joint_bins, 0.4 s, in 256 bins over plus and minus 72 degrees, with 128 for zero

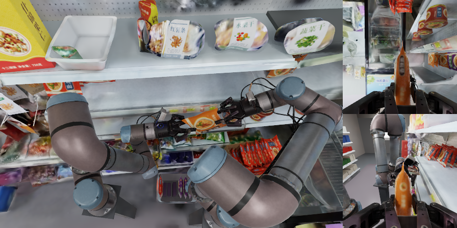R joints 53 -97 96 -33 -56 21, 341 -211 1352, -21 86 -46, 97 24 0, 39. L joints 31 -76 140 -246 -107 0, 319 -116 1300, 24 -97 5, 97 24 0, 36. Camera -89 -44 2042, 52 4 -85, 11 -99 3

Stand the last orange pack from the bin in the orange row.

140 117 119 110 120 156 178 128 128 128 128 128 128 1
